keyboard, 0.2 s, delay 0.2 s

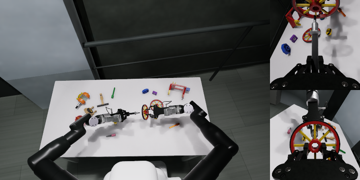R 86 1092 400, -98 22 0, -9 -40 91, 25. L -54 1135 401, 83 45 33, 14 41 -90, 12. Camera 1277, 0 89 46, 100 0 0

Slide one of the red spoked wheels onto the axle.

R> a3 f1 x16 L> d4 f1 w2 e1 x12
